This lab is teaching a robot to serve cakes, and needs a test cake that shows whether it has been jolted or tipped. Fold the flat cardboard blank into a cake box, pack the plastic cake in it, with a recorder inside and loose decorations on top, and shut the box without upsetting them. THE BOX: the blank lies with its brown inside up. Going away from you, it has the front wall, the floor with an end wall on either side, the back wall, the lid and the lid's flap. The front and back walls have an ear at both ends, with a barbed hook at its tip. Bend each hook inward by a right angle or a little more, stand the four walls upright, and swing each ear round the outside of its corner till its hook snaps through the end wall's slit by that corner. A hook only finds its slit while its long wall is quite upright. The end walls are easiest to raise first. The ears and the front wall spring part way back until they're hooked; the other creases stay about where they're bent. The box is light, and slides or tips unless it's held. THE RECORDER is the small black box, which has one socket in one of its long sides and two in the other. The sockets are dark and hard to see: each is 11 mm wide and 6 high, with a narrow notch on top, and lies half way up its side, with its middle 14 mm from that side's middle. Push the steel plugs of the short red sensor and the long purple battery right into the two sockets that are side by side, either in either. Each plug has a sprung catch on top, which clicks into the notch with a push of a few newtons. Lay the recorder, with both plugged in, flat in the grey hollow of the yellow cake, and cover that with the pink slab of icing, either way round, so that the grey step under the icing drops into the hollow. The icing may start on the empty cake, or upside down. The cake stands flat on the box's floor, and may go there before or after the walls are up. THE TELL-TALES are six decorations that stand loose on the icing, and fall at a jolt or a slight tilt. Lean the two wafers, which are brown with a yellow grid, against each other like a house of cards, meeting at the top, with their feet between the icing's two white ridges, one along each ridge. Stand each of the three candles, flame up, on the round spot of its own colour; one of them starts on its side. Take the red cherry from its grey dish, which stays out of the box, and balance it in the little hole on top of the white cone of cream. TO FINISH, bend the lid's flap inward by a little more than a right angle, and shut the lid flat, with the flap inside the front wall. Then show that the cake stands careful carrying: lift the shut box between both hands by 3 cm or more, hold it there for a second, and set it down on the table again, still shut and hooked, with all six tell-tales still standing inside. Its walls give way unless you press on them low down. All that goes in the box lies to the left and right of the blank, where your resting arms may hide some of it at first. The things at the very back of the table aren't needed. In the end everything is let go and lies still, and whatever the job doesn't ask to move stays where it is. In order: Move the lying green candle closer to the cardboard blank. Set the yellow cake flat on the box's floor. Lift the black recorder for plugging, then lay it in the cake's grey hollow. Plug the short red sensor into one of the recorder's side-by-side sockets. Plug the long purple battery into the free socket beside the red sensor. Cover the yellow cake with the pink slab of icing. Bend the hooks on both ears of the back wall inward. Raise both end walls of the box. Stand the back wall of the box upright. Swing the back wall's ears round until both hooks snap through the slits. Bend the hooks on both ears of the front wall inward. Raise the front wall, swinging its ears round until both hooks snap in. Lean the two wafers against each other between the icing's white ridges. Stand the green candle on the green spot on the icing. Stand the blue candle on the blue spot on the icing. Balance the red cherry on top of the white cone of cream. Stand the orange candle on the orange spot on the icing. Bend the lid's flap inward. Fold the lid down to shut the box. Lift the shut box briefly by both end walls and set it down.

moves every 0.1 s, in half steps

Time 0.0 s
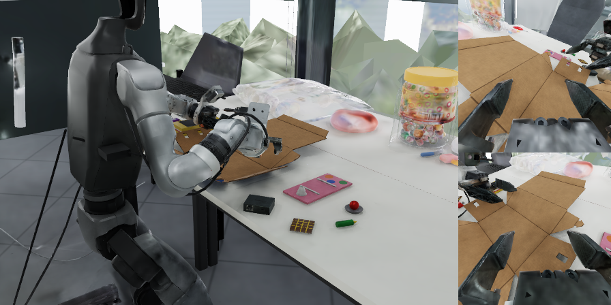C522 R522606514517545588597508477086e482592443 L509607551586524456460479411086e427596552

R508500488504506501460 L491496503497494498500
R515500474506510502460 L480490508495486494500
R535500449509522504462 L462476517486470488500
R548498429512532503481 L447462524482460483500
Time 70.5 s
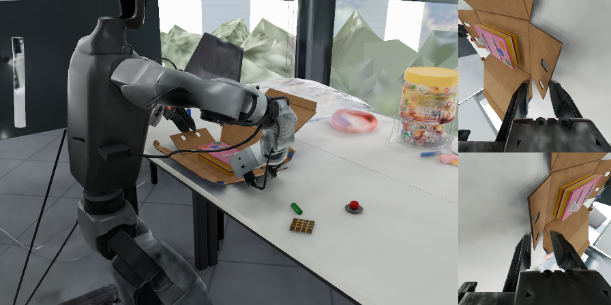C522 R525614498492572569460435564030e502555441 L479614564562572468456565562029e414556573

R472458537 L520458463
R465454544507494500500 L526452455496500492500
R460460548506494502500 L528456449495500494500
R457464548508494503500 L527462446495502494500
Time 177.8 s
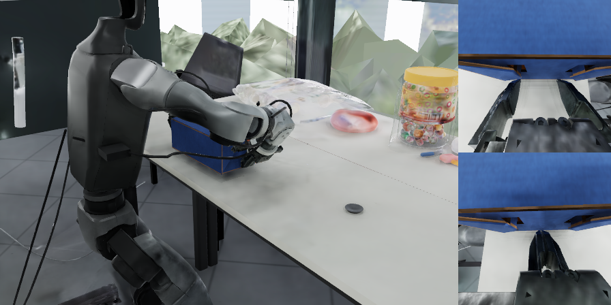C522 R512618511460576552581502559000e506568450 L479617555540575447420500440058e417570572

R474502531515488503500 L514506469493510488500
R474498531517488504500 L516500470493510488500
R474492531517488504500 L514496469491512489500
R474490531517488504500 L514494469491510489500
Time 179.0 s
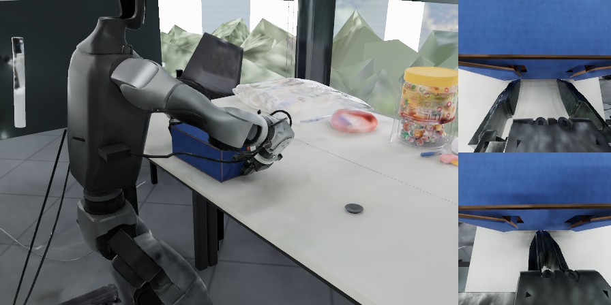C522 R512623511460575552580501560000e506571451 L479622556540575447420501440058e418573571

R476488527512492503500 L511490469492510490500
R479488524511492505500 L509490472493508493500
R481490521509494504500 L507492476493506493500
R483490518509496504500 L503492478493506495500
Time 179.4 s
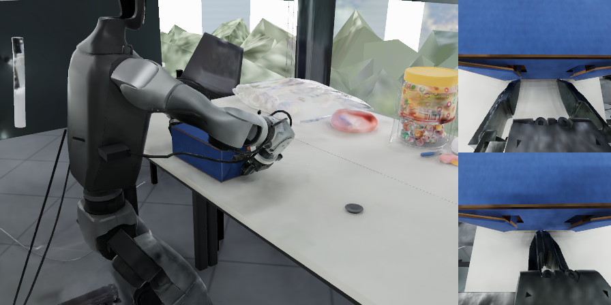C522 R513623511460575552580501560000e506571451 L479622556540575447420501440058e418573571

R485490514508496503500 L502492479493504495500
R488490511507498505500 L500494483492504497500
R486492510505498503500 L498494484494502498500
R488492507505498503500 L498494489494502498500
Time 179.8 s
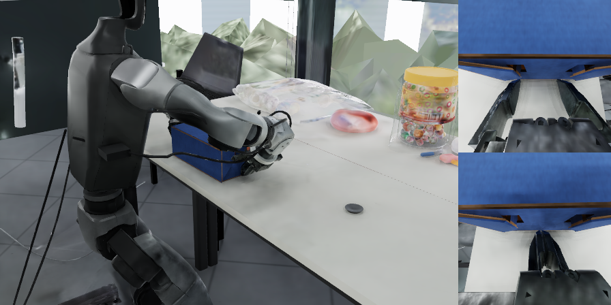C522 R512623511460575553580501560000e506571451 L479622556541575447420502440058e417573571

R491492506 L496494492496502499500
R495492504502500504500 L495496494496500499500
R496494502 L495496497
R497494501 L496498499499498502500
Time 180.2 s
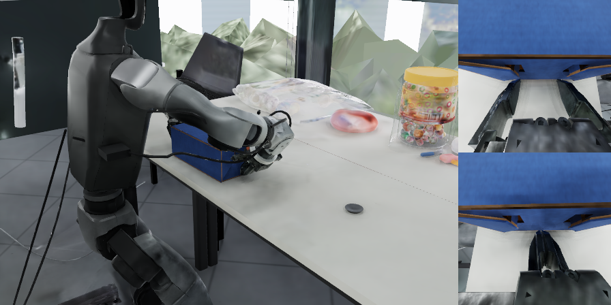C522 R512622511460575553580501560000e506571451 L478621555541574447420501440058e417572571

R501494498 L494500501
R503496495 L492500504
R507496493 L490500508
R510496490 L488500511
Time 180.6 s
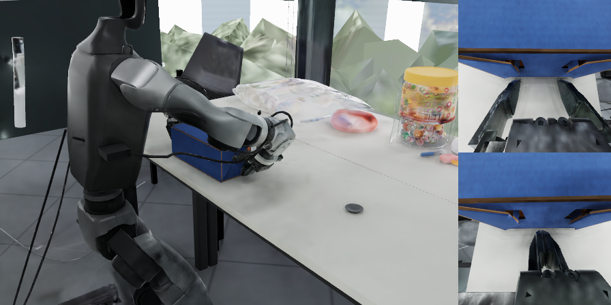C522 R513622510459574553580501560000e506571451 L477621556541575447420501440058e416572571

R511494488 L487498513
R511492488 L488496514
R511492488 L489494512
R510492490 L489496512
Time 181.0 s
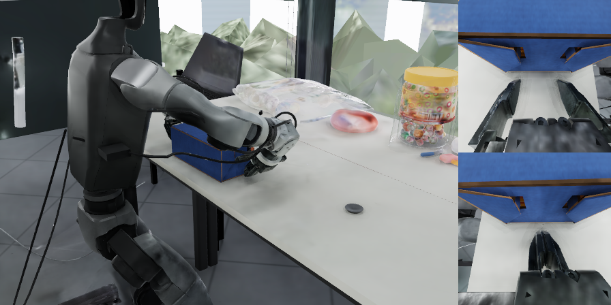C522 R515622507459574553580501560000e505570450 L476620559541575447420501440058e415571571

R508492491 L489496509
R505492496 L491498506
R503494499 L496498502
R500496500
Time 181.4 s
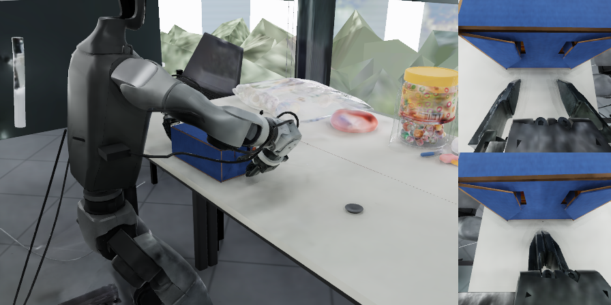C522 R515621506459574553580501560000e505570449 L475620560541574447420501440058e415570571

hold
R502496501
R501496503
hold
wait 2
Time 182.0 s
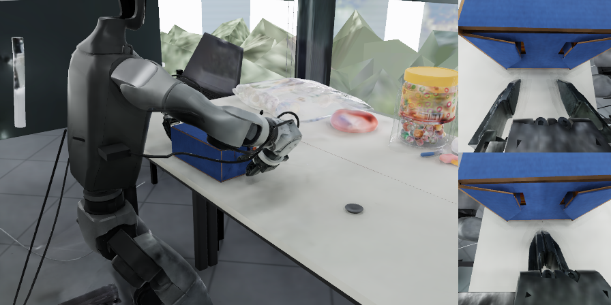C522 R515621507459574554580501560000e505570449 L475620560541574447420501440059e415570571

hold
R505490493498500499540 L493492507499500502526
R509482487498500499540 L489484512499500502526
R517462475500500500540 L483462525500500500515
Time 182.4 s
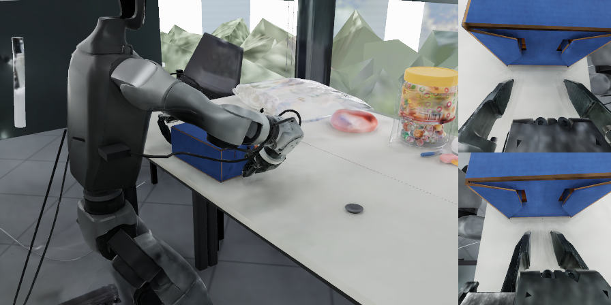C522 R517619504460575553581502559038e505568448 L473618562540575447420500440083e414568571

R521446469502500501540 L477448533
R526438465503500499540 L475440536
R528438466503500499525 L476440535
R521452476501500498509 L484452528
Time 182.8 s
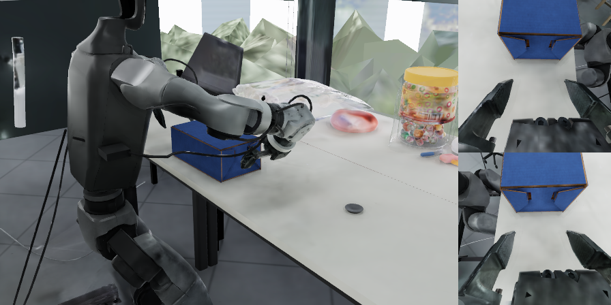C522 R521609498459574553580501559084e505563445 L468608568540575447420500440084e411562572

R517464482 L489466519
R508482491 L496482509
R505492496 L498490506
R503496499 L501496503
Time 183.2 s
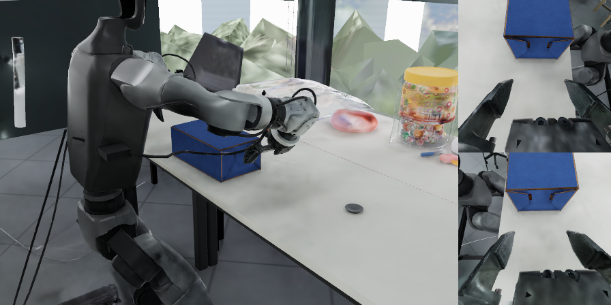C522 R522606497459574553580501560085e505562445 L467605570540574446420499440084e410561572

R503496499
R503498499
hold
hold
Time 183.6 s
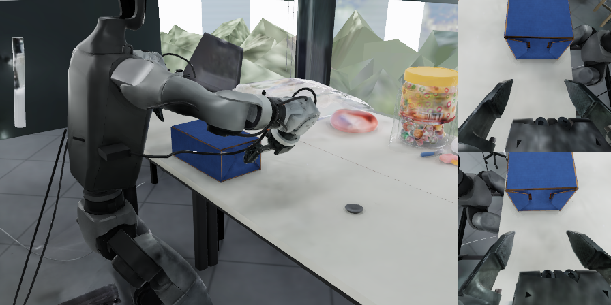C522 R522606496459574553580501560085e505562444 L467605570540574446420500440084e410561572

hold
hold
hold
hold
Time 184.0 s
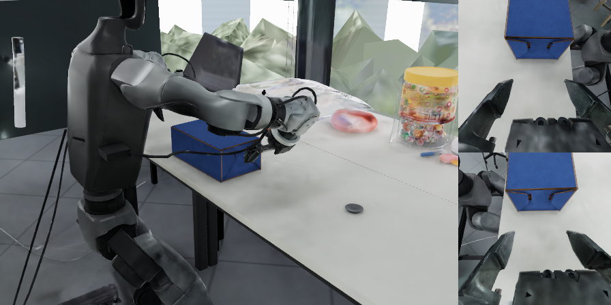C522 R522606496460574553580501560085e505562444 L467605570540574446420500440084e410561572

hold
hold
hold
hold
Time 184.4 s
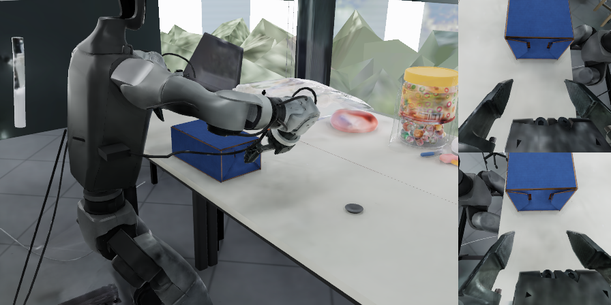C522 R522606496460574553580501560085e505562444 L467605570540574446420500440084e410561572

done
